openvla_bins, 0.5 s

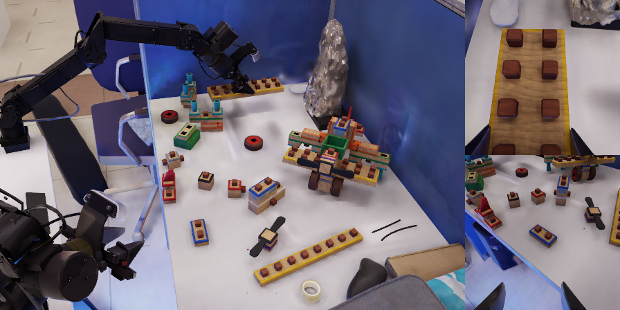R -182 147 766, 53 -13 84, 81 37 -46, 46. L 45 -206 1302, 66 43 61, 29 60 -74, 63. Camera 740, 0 -78 -63

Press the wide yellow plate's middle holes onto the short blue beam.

128 128 128 128 128 128 132 115 116 49 127 130 130 65
